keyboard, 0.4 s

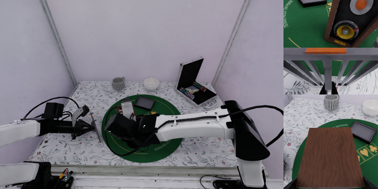R -66 486 390, -23 50 83, 96 0 26, 86. L -257 566 404, 78 54 32, 50 -23 -83, 6. Camera 655, 0 65 76, 100 0 0

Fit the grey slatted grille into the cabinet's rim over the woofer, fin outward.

R> d1 r1 x14 L> d33 f11 i9 e7 l5 x6
